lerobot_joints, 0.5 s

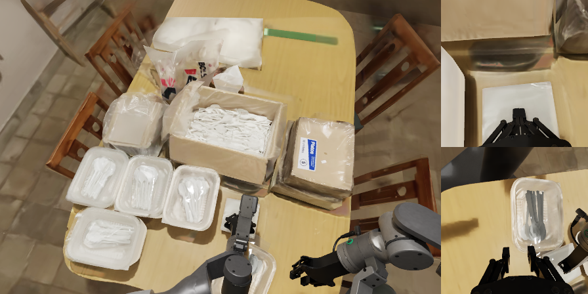R joints 72 110 -103 -131 -2 -37 52, 141 -246 159, -11 56 -82, 69 64 34, 26. L joints -43 1 92 -89 -87 21 66, 338 -186 37, 56 -35 -75, -54 -84 -1, 0. Camera 251 -87 803, 39 -14 -91, -33 -94 0
{"right_j1.pos": 72.1, "right_j2.pos": 110.3, "right_j3.pos": -102.7, "right_j4.pos": -131.0, "right_j5.pos": -1.7, "right_j6.pos": -37.1, "right_j7.pos": 51.8, "right_grip.pos": 36, "left_j1.pos": -43.0, "left_j2.pos": 1.1, "left_j3.pos": 92.3, "left_j4.pos": -89.2, "left_j5.pos": -86.7, "left_j6.pos": 20.8, "left_j7.pos": 66.2, "left_grip.pos": 0}

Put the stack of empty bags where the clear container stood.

{"right_j1.pos": 72.1, "right_j2.pos": 110.3, "right_j3.pos": -102.7, "right_j4.pos": -131.0, "right_j5.pos": -1.7, "right_j6.pos": -37.1, "right_j7.pos": 51.8, "right_grip.pos": 36, "left_j1.pos": -41.7, "left_j2.pos": 0.9, "left_j3.pos": 92.5, "left_j4.pos": -87.4, "left_j5.pos": -85.1, "left_j6.pos": 20.3, "left_j7.pos": 64.4, "left_grip.pos": 0}
